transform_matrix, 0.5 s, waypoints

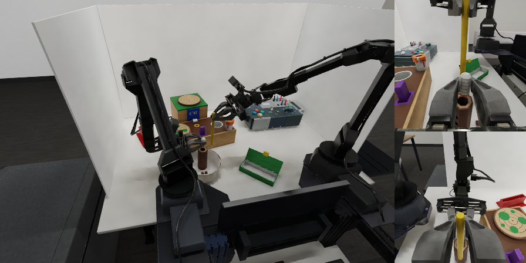R 200 125 270, 0 91 -41, 100 0 0, 11. L 200 175 156, -4 -100 -3, -100 4 0, 17. Camera -402 323 664, 79 -17 -59, -21 -98 0
right matrix: 0.000 1.000 -0.001 0.200 0.413 0.001 0.911 0.125 0.911 -0.001 -0.413 0.270; gripper: 0.011
left matrix: 0.003 -0.999 -0.037 0.200 -0.031 0.037 -0.999 0.175 1.000 0.004 -0.031 0.156; gripper: 0.017

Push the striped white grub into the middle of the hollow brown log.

right matrix: -0.010 1.000 0.003 0.208 0.407 0.001 0.913 0.142 0.913 0.010 -0.407 0.272; gripper: 0.000
left matrix: -0.016 -0.999 -0.046 0.206 -0.034 0.047 -0.998 0.174 0.999 -0.014 -0.035 0.144; gripper: 0.011
